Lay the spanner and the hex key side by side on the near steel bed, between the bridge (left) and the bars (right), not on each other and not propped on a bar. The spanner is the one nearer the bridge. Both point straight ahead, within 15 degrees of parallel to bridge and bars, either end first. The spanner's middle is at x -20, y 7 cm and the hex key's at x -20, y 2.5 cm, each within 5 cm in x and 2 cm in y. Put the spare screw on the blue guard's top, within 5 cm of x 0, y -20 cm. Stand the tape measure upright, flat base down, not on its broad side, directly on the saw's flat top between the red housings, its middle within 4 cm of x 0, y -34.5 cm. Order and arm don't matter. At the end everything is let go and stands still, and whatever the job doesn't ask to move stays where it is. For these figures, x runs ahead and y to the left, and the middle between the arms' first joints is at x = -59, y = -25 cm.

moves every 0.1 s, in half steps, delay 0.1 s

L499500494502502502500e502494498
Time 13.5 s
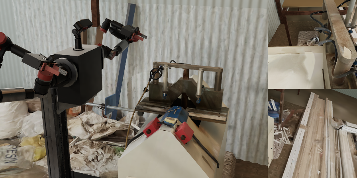C519 R424600582589536470480472406070e333622564 L524601798587536467465501407070e490614867

R500496498 L499498478504508507500e505482495
R500496498 L498496453510518516500e511462485
L497496431516524525500e517442476
L497496413519528531500e523424464
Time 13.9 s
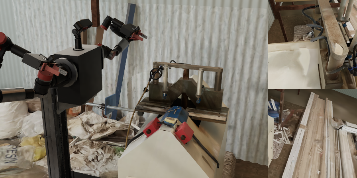C519 R424600582589536470480472406070e333622563 L523600789579548461455503411070e493606863

L496498397520532537500e526416451
L499502382520530543500e529408436
L505506370518526545500e530404420
L513512362518522543500e530406403
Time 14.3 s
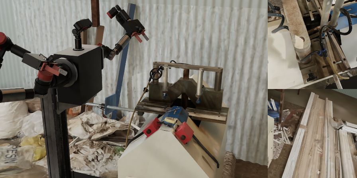C519 R424600582589536470480472406070e333622563 L522600765551574456436499423070e498588850

L526520355515516542500e531412387
L537530351514510538500e528420373
L554540351513502532500e521430360
L567548355509496523500e515446353
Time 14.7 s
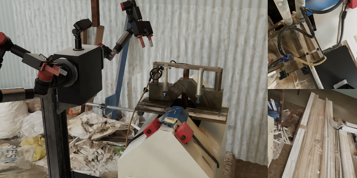C519 R424600582589536470480472406070e333622563 L529606734525589462432488428070e503571825

L579554362507492513500e509462353
L587556375507490505500e503476354
L592556388505490497500e496490360
L591548402506492489500e492500371
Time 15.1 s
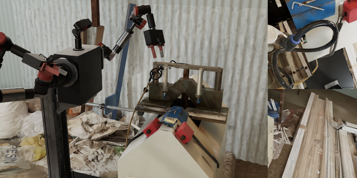C519 R424600582589536470480472406070e333622563 L546617707522592467437488423070e503564796

L582538417505494485500e490510386
L571528429502496483500e487514403
L558520445502496483500e487514423
L542512458501498487500e490514443
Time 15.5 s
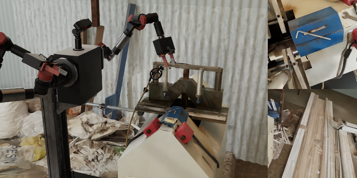C519 R424600582589536470480472406070e333622563 L561623692534589471439498421070e501565776

L526506476500500492500e495510468
L512502491e500504490
L508500498
L506498501
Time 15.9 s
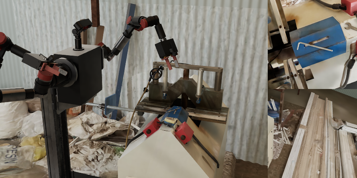C519 R424600582589536470480472406070e333622563 L563624689537589471439500421070e500567770

L506498501
L506500501
L506500501
hold
hold
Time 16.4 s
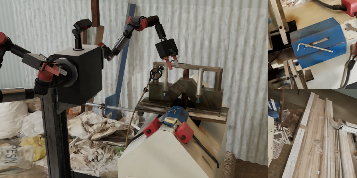C519 R424600582589536470480472406070e333622563 L564624689537588471439500421070e501567770

hold
L504510501500502502500
L506520501
L515544503503506503500
L522564506507512505500
L527588511508514509500
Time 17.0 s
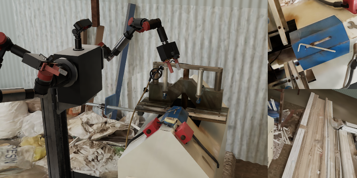C519 R424600582589536470480472406070e333622563 L566633689533590472434501425070e505571770

L529604512508516510500
L523612520510516510489
L516612525510516510489
L512612528508516510483
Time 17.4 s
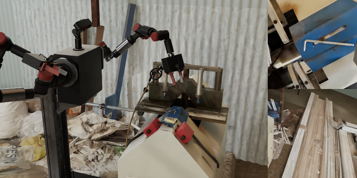C519 R424600582589536470480472406070e333622563 L571655693524594474425501433061e513582769

L508612527508514510487
L505598515508508509493
L505582503508504507500
L504554499505502505500
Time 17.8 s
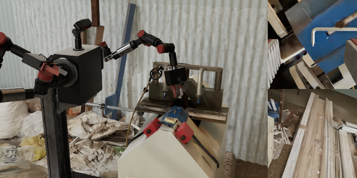C519 R424600582589536470480472406070e333622563 L574675697516596478421500438049e519591769

L500534498
L500516500
hold
hold
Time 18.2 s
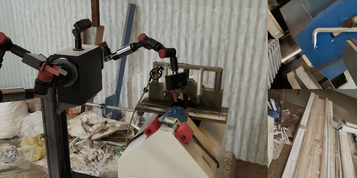C519 R424600582589536470480472406070e333622563 L573679696515597479421499439049e520595767

hold
hold
hold
hold
hold
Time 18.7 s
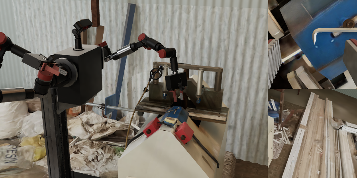C519 R424600582589536470480472406070e333622563 L573679696515597479421499439049e520595767

hold
hold
hold
hold
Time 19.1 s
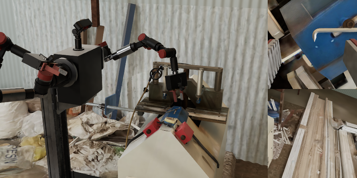C519 R424600582589536470480472406070e333622563 L573679696515597479421499439049e520595767

hold
hold
hold
hold
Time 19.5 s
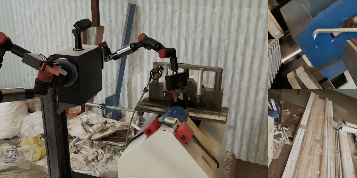C519 R424600582589536470480472406070e333622563 L573679696515597479421499439049e520595767

hold
hold
hold
hold
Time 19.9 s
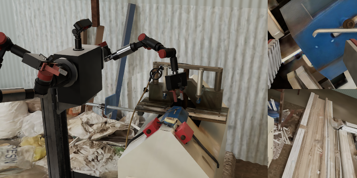C519 R424600582589536470480472406070e333622563 L573679696515597479421499439049e520595767

hold
hold
hold
hold
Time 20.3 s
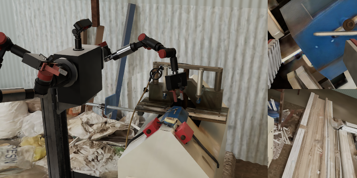C519 R424600582589536470480472406070e333622563 L573679696515597479421499439049e520595767

hold
L499500496500492500500
L498500490498486500500
L493502479494472499500
L491502469491458498500
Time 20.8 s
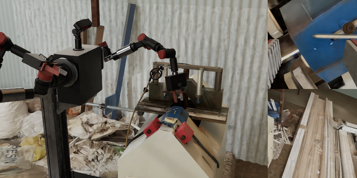C519 R424600582589536470480472406070e333622563 L573680694517596480429498429049e518594764

L490502461491448496500
L489502457489440496500
L486502456489440496500
L486502456489440496500
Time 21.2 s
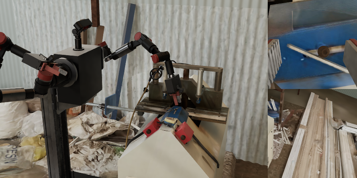C519 R424600582589536470480472406070e333622563 L571681686528594482466493406049e511592755

L486502454489440496500
L486504454489440496500
L482504463487440497500
L478506472485442495500
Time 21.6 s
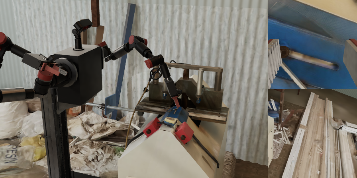C519 R424600582589536470480472406070e333622563 L569681677537592489512483402049e501592743

L471504496481444490494
L462502514479444486494
L465496526479452486492e437442493
L468494530480458484494e440450495
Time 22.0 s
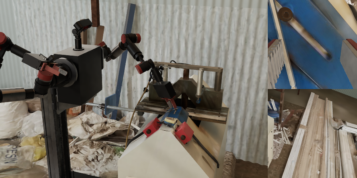C519 R424600582589536470480472406070e333622563 L561682681550586494552465422040e488586737

L476496524487474488495
L485498514492486493500
L495496505495492497500
hold
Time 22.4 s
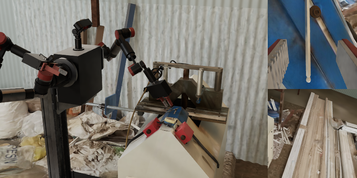C519 R424600582589536470480472406070e333622563 L558682683554584495558458430037e482582736

hold
hold
L499514494498502500489
L500528490498502502489
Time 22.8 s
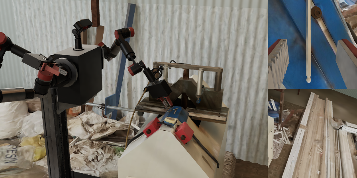C519 R424600582589536470480472406070e333622563 L558682683555584493557457430032e482583736

L500532490498500502486
L499530488498500502490
L502524491500502502495e523516503
L503518495e524512505
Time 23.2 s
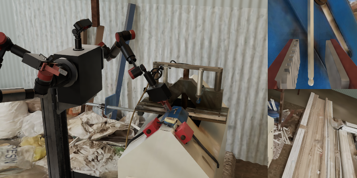C519 R424600582589536470480472406070e333622563 L559689681553584493557458429019e484586735

L503510497500500500481
L500504498500500500481
L500500500500500500490
L500500500500500500495
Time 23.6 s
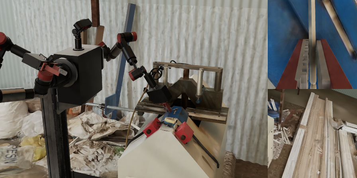C519 R424600582589536470480472406070e333622563 L559690680553584493557458429006e486587735

L500500500500500500495
L500500500500500500495
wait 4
R511506506500498502500 L500488500
R521512510501496504500 L500476500502500502495
R545526519504492507494 L492460500513508505495
R568538528506488511494e519466486 L484448499520514508495
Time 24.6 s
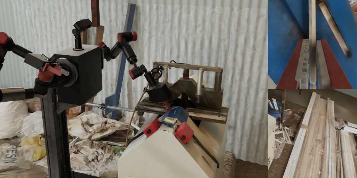C519 R431603585589539475485473405067e334617563 L558683680551586497555464425005e487587736

R588550538507486515491e517444492 L469466500527526511495
R602556543506484517493 L456490503536536513495
R603560543506482519490 L450500505540540514495
R604562545508482519492 L450498507540540514495e510530490
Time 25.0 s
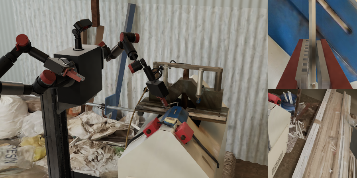C519 R452614595586550488500477403057e339600565 L549680681543590507534491406005e490589737

R602562545508484517490 L450500515537540512495e506524490
R602562545506484519492 L452504523539540510495
R604562545506484519489 L455506538540540506495
R604560547506484517492 L454510551540540504495
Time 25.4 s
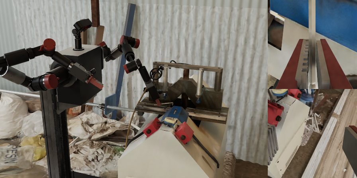C519 R471625603581559500512483402046e352579568 L540681686541589520508518402005e489591735

R603560549506484517490 L458512569541540501495
R601558550505486515492 L460514580543540499495e492472512
R601558552503488516494 L463516592542540495495e493468516
R602556554503488516500 L465520602540542493495
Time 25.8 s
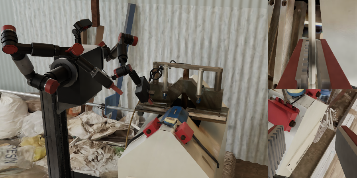C519 R496637615572568511525489404037e386563572 L529686706551579534476551418005e485585736

R603556558503488514500 L470516590536536494495
R603554558503488514500 L475512575530530496495
R601552560503490514500 L484510550520520496495
R601552560504492511500 L490506531512512497495e513502505
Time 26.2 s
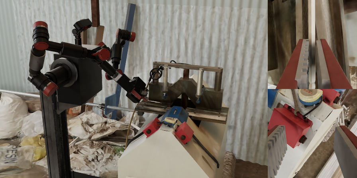C519 R516646625566573517532493406036e412563577 L525688720560571538464566433005e483582738

R599550562502492510500 L495502513506506499495e524508509
R599550562503494512500 L499502504
R598550565503492512500
R598550565503492512500
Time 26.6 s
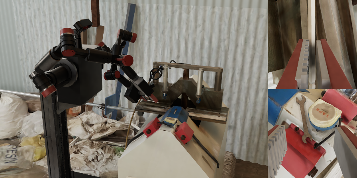C519 R537655638559578522538497407036e438574586 L525688721561569538463568436005e485583738

R598550565503494512500
R598552563502494510500 Le522508507
R569568546500496510500 Le524510509
R539582530498498511500
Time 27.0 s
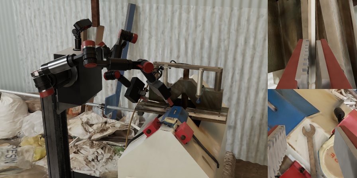C519 R558669649552582524542501409036e456591598 L525688721561569538463568436005e487583739

R516564515498498509500
R506540507
R501518504
R500504502 Le515506505
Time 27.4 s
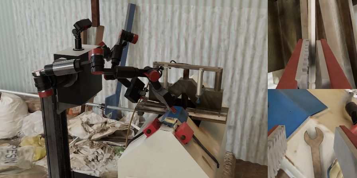C519 R559676651549584524542501409036e461598602 L525688721561569538463568436005e488584739

Le513506505
hold
hold
hold
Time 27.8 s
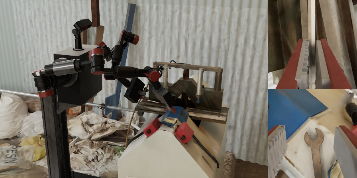C519 R559676651549584524542501409036e461598602 L525688721561569538463568437005e489584740

R500506500500500500475 L506504509
R500510500500500500475 L512510518
R502516500498502502473 L527522541500498502495
R504520499498502502484 L541530559502498502495
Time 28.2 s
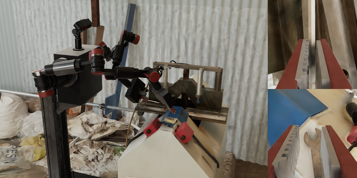C519 R559678651549584524542501409007e462600603 L527690725561570538462567436005e491584741

R506534501499504504494 L542532561
R510546500497506507500 L537530556500498502495
R507538503497504505500 L526526544498494509495
R502526502 L517524533497492513495
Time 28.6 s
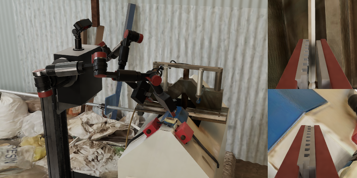C519 R561686651547586521539501408000e464604606 L536697738557572540463566435005e499584747

R502518500 L512522526495492513495
R502516502500500502500 L509518521494494511495
R507508513 L504510511497496505514
R511504520 L503504503500498500508
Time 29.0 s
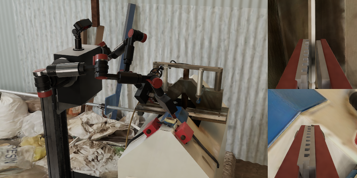C519 R563687651547586521538501408000e465607609 L537700741551577540461561431009e503584751

R512504526
R512504526
R505492515
R497482505
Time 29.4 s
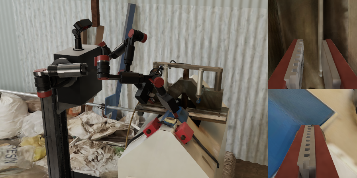C519 R565687655547586520539501408000e466608613 L537700741551576540461561431013e504585751

R483470489498494502521
R469462480498486502521
R473468479500488502524
R482478483500494502512
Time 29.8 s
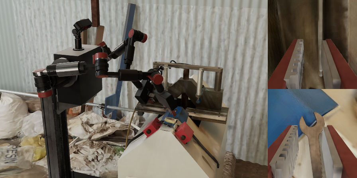C519 R560681653544587523545501411026e465604610 L537700741551576540461561431013e504585751

R492490491
R499498496
hold
hold
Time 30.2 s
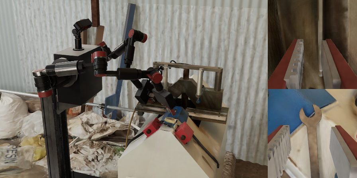C519 R558681653542587524547501411030e464603607 L537700741551576540461562431013e503585750

R504514501500498500494 L496492493502504498500
R509530502500496498494 L493484485505506493500
R509536502500498500492 L482472465505508487500
R507534503500498500494 L472462449504510483500
R505526503 L458458427500506490500
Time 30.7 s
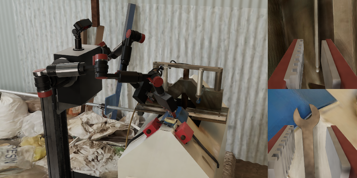C519 R560686652543587525548501412022e465607608 L534695734560570539463567436013e497584746

R502520502 L446458413
R500510500500500502479 L457456405486494503500
R500502500500500502479 L471454402477490505500
R500500502500500500488 L492456414472486504500
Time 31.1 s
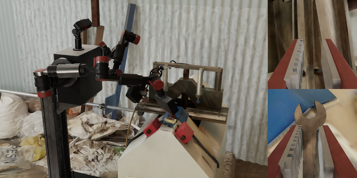C519 R561688652543587524548501412010e465609609 L525685714558574534465560428013e491584741

R500502502500500500492 L502464426471484506500
R500502500500500500492 L504476450479488505500
R498502500500500500492 L502484471488494503500
L501492487
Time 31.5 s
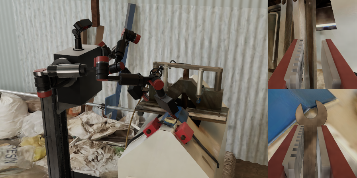C519 R561688652543587524548501412010e466609609 L526680703553580527470547417013e491582742

hold
hold
hold
R504496511
R509490523500502500492
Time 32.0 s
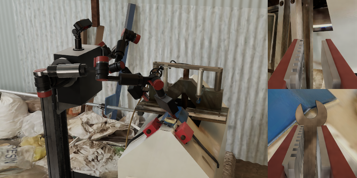C519 R561688653543587524548501412009e465608609 L526679702553581526470547417013e491582742

R506480519501518496492
R504472511504534491492
R506470507504546489492
R508474509502554489492
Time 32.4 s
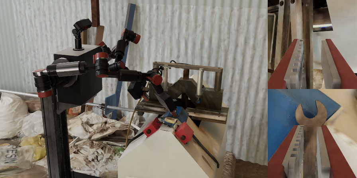C519 R562684656552584513520502402009e465604617 L526679702553581526470547417013e491582742

R516494515498550492492
R520514516497546497492
R516520515498534500492
R509518512500522500492
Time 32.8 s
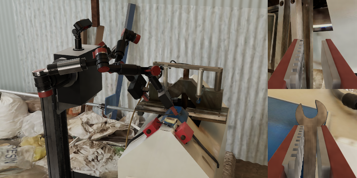C519 R565685659556583496492501400009e465603627 L526679702553581526470547417013e491582742

R504518507500510500492
R500516502
R500510500500500500514
R500502500500502500514
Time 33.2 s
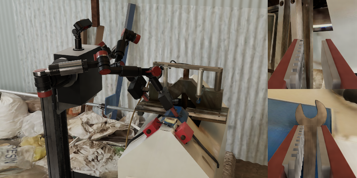C519 R566688659555583493487501401013e466607632 L526679702553581526470547417013e491582742

R500500500500502500509
hold
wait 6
R496486499
R492474500
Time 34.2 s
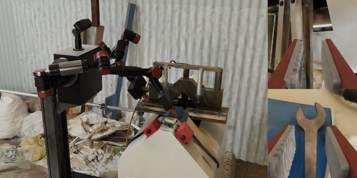C519 R565688659555583493487500401023e465604631 L526679702553581526470547417013e491582742

R477444489500498498500
R464422475
R447416444498498492519
R432424423499498488519
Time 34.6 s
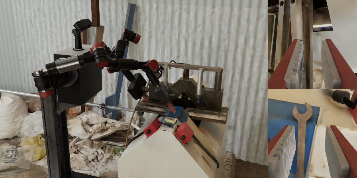C519 R555673652558581494488501401036e457586622 L526679702553581526470547417013e492582743

R427424409499498486526 L504496489494500501500
R428424411499496486516 L507492478490498502500
R421438411497498484522 L517482453476498503510
R418448407496502480514 L524472431466498505510
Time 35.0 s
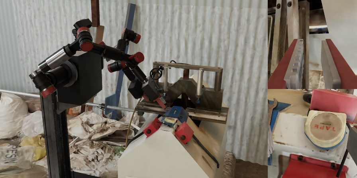C519 R539659634567574494489501401067e441565614 L528677695551584517469536412021e494582745

R419480421495504477507 L541464413458496505516
R441502443495506477500 L552464401454494506511
R456510467495502485500 L532478442474496504505
R469510478494500491500e491494496 L544488449484498499500
